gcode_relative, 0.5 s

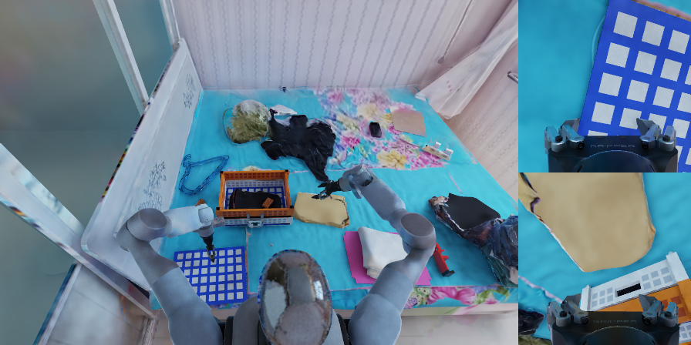R 701 -249 168, 35 54 -76, -84 55 0, 82. L 434 298 13, -16 -2 -99, -94 -30 16, 81. Camera -120 66 1236, 67 -1 -74, -2 -100 0

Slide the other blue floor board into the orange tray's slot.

T1 G91 G1 X0.0 Y0.0 Z0.0 A0.0 B0.0 C0.0 S83.5
T2 G91 G1 X0.1 Y-0.3 Z0.1 A0.0 B0.0 C0.0 S80.3
